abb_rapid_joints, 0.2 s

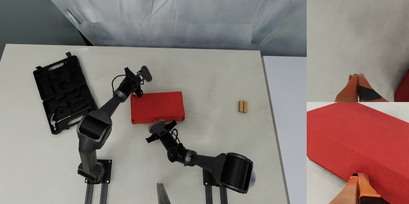R joints 69 100 -35 66 -34 -41, 232 14 89, 67 40 -62, 56 -83 7, 0. L joints -22 118 -83 14 36 28, 450 126 90, 37 -2 -93, -83 -46 -32, 0. Camera 60 22 971, 31 0 -95, 2 -100 0
T_ROB_R: MoveAbsJ [69.1,99.5,-34.9,66.4,-33.6,-40.7], vmax, fine, tool0;
T_ROB_R: g_MoveTo 0.0;
T_ROB_L: MoveAbsJ [-21.9,118.0,-83.0,14.4,36.1,28.4], vmax, fine, tool0;
T_ROB_L: g_MoveTo 0.0;

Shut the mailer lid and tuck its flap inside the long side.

T_ROB_L: MoveAbsJ [-25.3,125.4,-97.0,7.5,50.3,21.8], vmax, fine, tool0;
